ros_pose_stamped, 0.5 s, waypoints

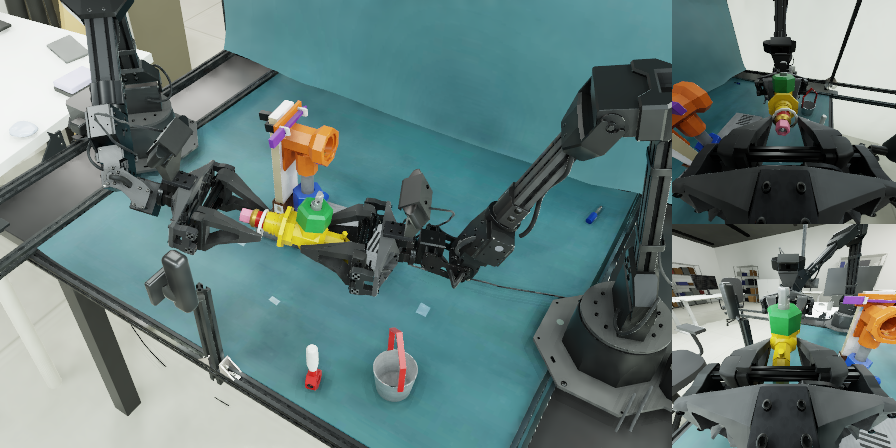R -161 -63 169, -41 91 9, 91 41 1, 40. L -195 18 180, 32 -93 -19, -94 -33 1, 42. Camera -682 -439 796, 61 40 -69, 55 -84 0
right_pose: {position: {x: -0.1612, y: -0.0628, z: 0.1685}, orientation: {x: -0.365, y: -0.568, z: -0.402, w: 0.619}}
right_gripper: {position: 0.0400}
left_pose: {position: {x: -0.1948, y: 0.0175, z: 0.1796}, orientation: {x: 0.630, y: -0.444, z: 0.518, w: 0.371}}
left_gripper: {position: 0.0419}

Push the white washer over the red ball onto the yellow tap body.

right_pose: {position: {x: -0.1621, y: -0.0634, z: 0.1666}, orientation: {x: -0.365, y: -0.569, z: -0.401, w: 0.619}}
right_gripper: {position: 0.0000}
left_pose: {position: {x: -0.1906, y: 0.0181, z: 0.1848}, orientation: {x: 0.630, y: -0.442, z: 0.520, w: 0.370}}
left_gripper: {position: 0.0356}
